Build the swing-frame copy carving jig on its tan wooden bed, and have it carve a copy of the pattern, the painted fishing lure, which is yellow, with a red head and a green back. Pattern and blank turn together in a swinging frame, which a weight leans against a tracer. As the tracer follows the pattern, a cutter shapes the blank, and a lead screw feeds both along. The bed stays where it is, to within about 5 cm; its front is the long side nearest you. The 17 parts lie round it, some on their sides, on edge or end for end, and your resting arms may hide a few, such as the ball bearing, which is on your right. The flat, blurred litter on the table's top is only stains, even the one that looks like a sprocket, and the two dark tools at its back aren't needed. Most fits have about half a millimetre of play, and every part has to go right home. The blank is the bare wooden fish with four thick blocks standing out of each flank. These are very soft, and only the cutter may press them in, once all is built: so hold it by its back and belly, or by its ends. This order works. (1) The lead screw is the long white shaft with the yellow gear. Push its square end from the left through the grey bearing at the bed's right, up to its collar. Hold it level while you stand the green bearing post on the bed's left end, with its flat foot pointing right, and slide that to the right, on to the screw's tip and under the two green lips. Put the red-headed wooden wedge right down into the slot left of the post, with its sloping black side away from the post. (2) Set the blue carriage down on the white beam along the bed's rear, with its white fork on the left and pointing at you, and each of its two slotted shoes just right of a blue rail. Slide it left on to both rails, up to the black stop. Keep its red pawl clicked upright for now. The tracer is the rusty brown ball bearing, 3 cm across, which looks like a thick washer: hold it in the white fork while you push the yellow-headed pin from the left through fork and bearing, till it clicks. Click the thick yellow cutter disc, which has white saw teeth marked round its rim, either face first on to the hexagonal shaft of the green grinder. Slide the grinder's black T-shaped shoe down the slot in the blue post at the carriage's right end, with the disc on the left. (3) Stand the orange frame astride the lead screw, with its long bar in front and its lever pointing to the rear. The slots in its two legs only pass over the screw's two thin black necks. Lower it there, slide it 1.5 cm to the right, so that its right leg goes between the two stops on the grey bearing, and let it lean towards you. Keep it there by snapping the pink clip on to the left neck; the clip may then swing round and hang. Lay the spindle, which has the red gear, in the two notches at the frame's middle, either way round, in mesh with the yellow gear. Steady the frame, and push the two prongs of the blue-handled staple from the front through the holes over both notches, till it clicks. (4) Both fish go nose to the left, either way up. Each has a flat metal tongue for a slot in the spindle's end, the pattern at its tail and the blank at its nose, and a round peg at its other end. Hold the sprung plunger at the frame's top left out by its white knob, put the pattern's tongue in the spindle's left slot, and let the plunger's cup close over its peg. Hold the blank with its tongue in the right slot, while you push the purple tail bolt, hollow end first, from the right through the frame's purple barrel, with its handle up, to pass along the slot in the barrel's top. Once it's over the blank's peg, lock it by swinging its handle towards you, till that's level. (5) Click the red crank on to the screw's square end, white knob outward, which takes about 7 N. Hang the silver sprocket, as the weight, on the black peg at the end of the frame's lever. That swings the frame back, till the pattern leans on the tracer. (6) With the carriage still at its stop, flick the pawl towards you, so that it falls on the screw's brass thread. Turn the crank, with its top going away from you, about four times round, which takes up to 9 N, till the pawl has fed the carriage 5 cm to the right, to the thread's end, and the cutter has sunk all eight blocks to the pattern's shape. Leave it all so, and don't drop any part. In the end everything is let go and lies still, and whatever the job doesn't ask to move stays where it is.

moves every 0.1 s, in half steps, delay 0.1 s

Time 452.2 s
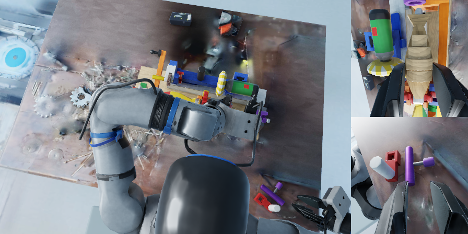C572 R575704262427553542561526575023e590643231 L529673308537584540477550417027e476625295

R499508480492502499500 L507492505
R499506480492500499500 L507492505
R499506478490500502500 L507492505
R499506478490500502500 L507492505
